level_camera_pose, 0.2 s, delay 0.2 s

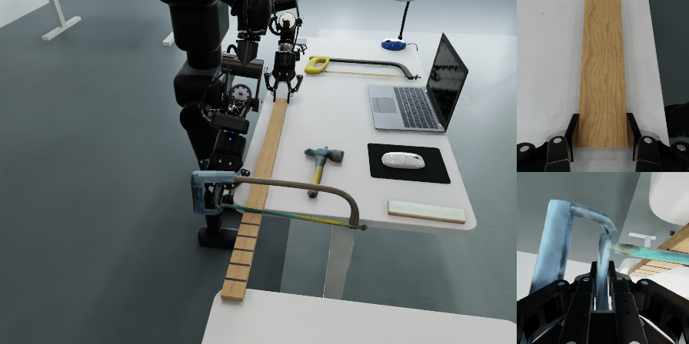R -116 652 704, -24 59 -77, 97 17 -16, 14. L 65 687 1249, -11 79 -60, -99 -1 17, 46. Camera 703, -1 63 78, 100 2 0
R471663426476559423597517484014 L516672562489579440401499517046

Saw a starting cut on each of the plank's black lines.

R443662430475558423597518483000 L516672562489579440401499517000
